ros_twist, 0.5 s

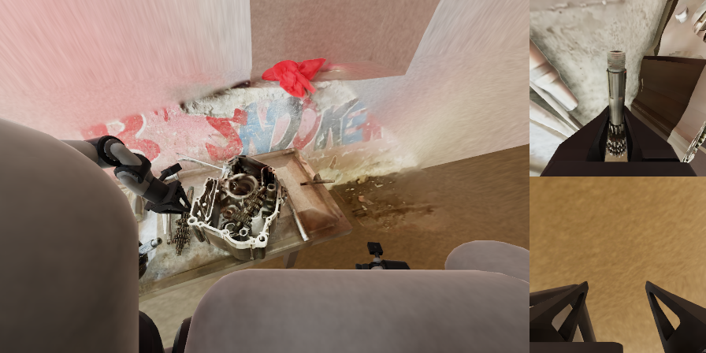R 290 -358 -269, 24 -20 -95, -14 -98 17, 89. L 379 294 46, 5 -47 -88, -2 -88 47, 21. Base. Camera 65 60 516, 69 0 -72, 0 -100 0

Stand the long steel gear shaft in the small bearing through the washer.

right_twist: {linear: {x: 0.000, y: 0.000, z: 0.000}, angular: {x: 0.00, y: 0.00, z: 0.00}}
right_gripper: {position: 0.089}
left_twist: {linear: {x: -0.022, y: 0.015, z: 0.085}, angular: {x: 0.13, y: -0.96, z: -0.03}}
left_gripper: {position: 0.000}
cmd_vel: {linear: {x: 0.000, y: 0.000}, angular: {z: 0.000}}
